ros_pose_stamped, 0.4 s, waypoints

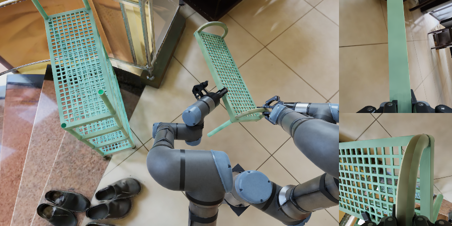R 193 -557 503, 67 32 -67, -67 65 -36, 17. L 377 -505 486, 8 -86 -50, -22 -51 83, 18. Camera 158 38 1580, 26 -22 -94, -65 -76 0
right_pose: {position: {x: 0.1926, y: -0.5565, z: 0.5027}, orientation: {x: -0.418, y: 0.814, z: -0.011, w: 0.404}}
right_gripper: {position: 0.0170}
left_pose: {position: {x: 0.3774, y: -0.5047, z: 0.4860}, orientation: {x: 0.863, y: -0.078, z: 0.092, w: 0.490}}
left_gripper: {position: 0.0178}

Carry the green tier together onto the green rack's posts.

right_pose: {position: {x: 0.1944, y: -0.5563, z: 0.5348}, orientation: {x: -0.429, y: 0.813, z: -0.020, w: 0.392}}
right_gripper: {position: 0.0000}
left_pose: {position: {x: 0.3797, y: -0.5033, z: 0.5176}, orientation: {x: 0.855, y: -0.070, z: 0.090, w: 0.506}}
left_gripper: {position: 0.0000}
